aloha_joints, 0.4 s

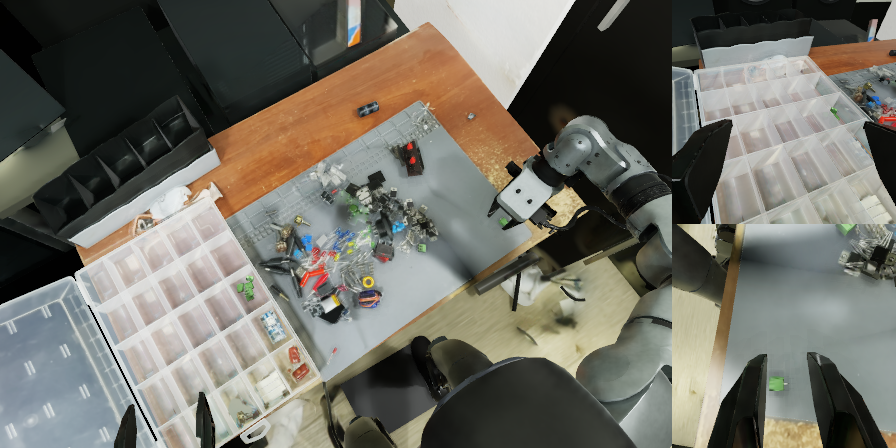R joints -45 -70 38 36 19 -33 88, 235 -252 49, -12 49 -86, 98 21 -1, 24. L joints -7 24 66 -37 -5 59 -82, 221 288 155, 91 -34 -25, -34 -94 6, 82. Camera 161 79 748, 26 -13 -96, -49 -87 -1
[-0.129, 0.418, 1.159, -0.647, -0.088, 1.029, -1.430, 1.00, -0.782, -1.224, 0.659, 0.621, 0.338, -0.567, 1.544, 0.29]

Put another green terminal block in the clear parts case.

[-0.129, 0.418, 1.159, -0.647, -0.088, 1.029, -1.430, 1.00, -0.827, -1.204, 0.747, 0.852, 0.397, -0.753, 1.564, 0.30]
